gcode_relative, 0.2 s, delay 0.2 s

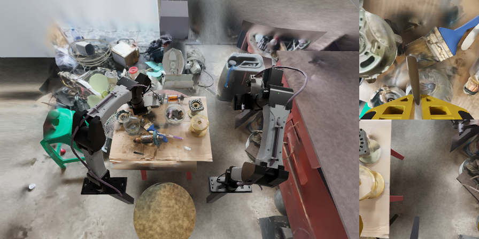R 273 -350 322, 48 1 -87, 1 -100 -1, 94. L 346 136 148, 14 -3 -99, -95 -29 -13, 4. Camera -184 -35 988, 50 -3 -87, -1 -100 2

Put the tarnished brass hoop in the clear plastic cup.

T2 G91 G1 X-5.0 Y16.2 Z-2.7 A1.1 B1.8 C-0.1 S0.0
